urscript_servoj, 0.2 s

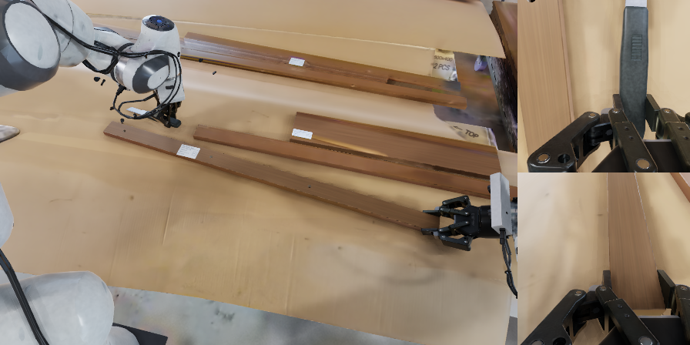R joints 115 -41 -136 -134 40 140 36, 463 -309 18, 10 81 -58, 99 -12 0, 49. L joints 28 41 -21 -103 38 141 83, 650 448 20, 4 17 -98, 98 -20 0, 27. Camera 0 22 765, 57 12 -82, 22 -98 0
servoj([2.0020, -0.7106, -2.3688, -2.3422, 0.6919, 2.4472, 0.6219]) # right
rq_move(114) # right
servoj([0.4859, 0.7188, -0.3664, -1.8023, 0.6561, 2.4616, 1.4472]) # left
rq_move(177) # left

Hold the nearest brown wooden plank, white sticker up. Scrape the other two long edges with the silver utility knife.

rq_move(229) # right
servoj([0.4887, 0.7157, -0.3671, -1.8036, 0.6551, 2.4614, 1.4503]) # left
rq_move(254) # left
